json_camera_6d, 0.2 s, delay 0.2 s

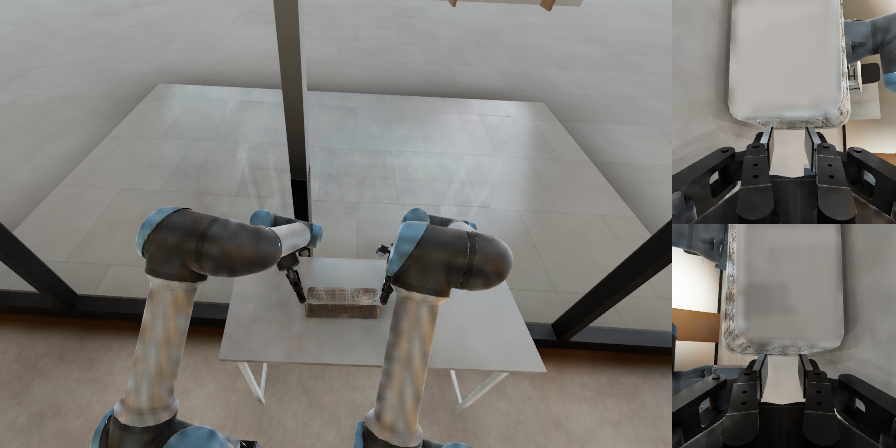R 159 247 1064, -40 89 -23, -2 24 97, 28. L -114 241 1062, 40 88 -26, 2 -29 -96, 28. Camera 1003, 3 -68 -73
{"right": {"position": [0.159, 0.247, 1.064], "rotation": [-0.918, -0.390, 0.075, -0.021, 0.237, 0.971], "gripper": 0.028}, "left": {"position": [-0.114, 0.241, 1.062], "rotation": [0.916, -0.378, 0.134, 0.021, -0.288, -0.957], "gripper": 0.028}}

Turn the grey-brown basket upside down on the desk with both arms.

{"right": {"position": [0.155, 0.231, 1.033], "rotation": [-0.918, -0.396, 0.001, -0.013, 0.032, 0.999], "gripper": 0.027}, "left": {"position": [-0.111, 0.225, 1.030], "rotation": [0.916, -0.399, 0.042, 0.010, -0.084, -0.996], "gripper": 0.028}}
